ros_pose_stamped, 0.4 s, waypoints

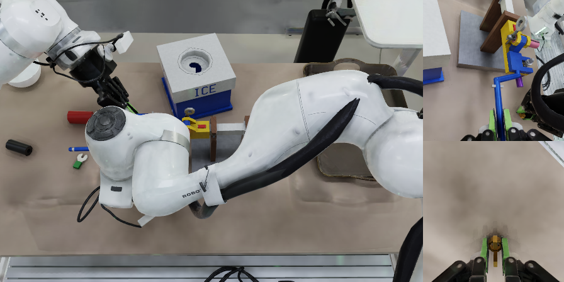R 315 157 19, 0 0 -100, -65 76 0, 19. L 475 169 154, -38 -60 -70, -86 -5 51, 10. Camera -13 -7 858, 51 -2 -86, -1 -100 2
right_pose: {position: {x: 0.3148, y: 0.1573, z: 0.0194}, orientation: {x: -0.344, y: 0.939, z: 0.001, w: 0.000}}
right_gripper: {position: 0.0192}
left_pose: {position: {x: 0.4749, y: 0.1692, z: 0.1538}, orientation: {x: 0.722, y: -0.575, z: 0.039, w: 0.383}}
left_gripper: {position: 0.0102}

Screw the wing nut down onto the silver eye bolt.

right_pose: {position: {x: 0.3148, y: 0.1566, z: 0.0626}, orientation: {x: -0.339, y: 0.941, z: -0.003, w: -0.002}}
right_gripper: {position: 0.0004}
left_pose: {position: {x: 0.4750, y: 0.1692, z: 0.1538}, orientation: {x: 0.721, y: -0.575, z: 0.040, w: 0.383}}
left_gripper: {position: 0.0000}
